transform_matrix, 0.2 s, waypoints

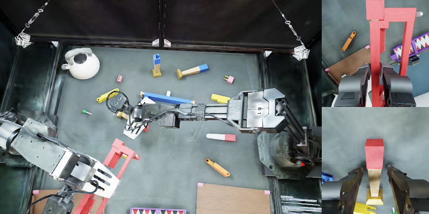R 83 80 13, 14 27 -95, -89 46 -1, 39. L -131 134 266, -1 -5 -100, -43 -90 5, 14. Camera -184 -12 924, 35 0 -94, 4 -100 1
right matrix: -0.434 -0.889 0.143 0.083 -0.848 0.457 0.268 0.080 -0.304 -0.005 -0.953 0.013; gripper: 0.039
left matrix: 0.905 -0.425 -0.010 -0.131 -0.425 -0.904 -0.052 0.134 0.013 0.051 -0.999 0.266; gripper: 0.014

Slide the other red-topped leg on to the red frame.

right matrix: -0.440 -0.886 0.146 0.085 -0.842 0.464 0.275 0.082 -0.312 -0.002 -0.950 0.016; gripper: 0.000
left matrix: 0.905 -0.425 -0.011 -0.131 -0.425 -0.904 -0.053 0.134 0.013 0.052 -0.999 0.266; gripper: 0.000
